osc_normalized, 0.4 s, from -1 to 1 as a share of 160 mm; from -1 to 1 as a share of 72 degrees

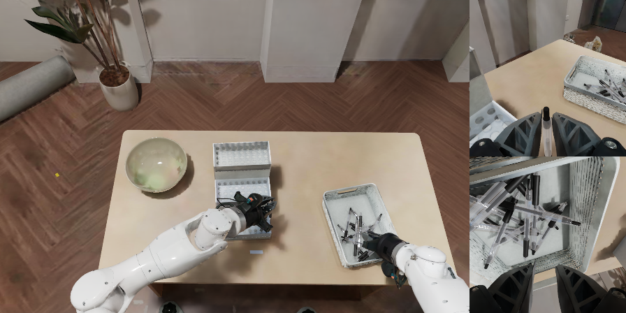R 489 -396 120, 59 28 -76, -10 95 28, 20. L 537 -82 212, 57 -66 -49, -74 -67 5, 9. Camera 68 8 1300, 50 2 -87, 6 -100 0

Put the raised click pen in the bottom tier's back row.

[0.001, -0.092, -0.050, -0.040, 0.152, -0.146, -0.41, 0.009, 0.076, -0.031, 0.015, -0.014, 0.022, 1.00]
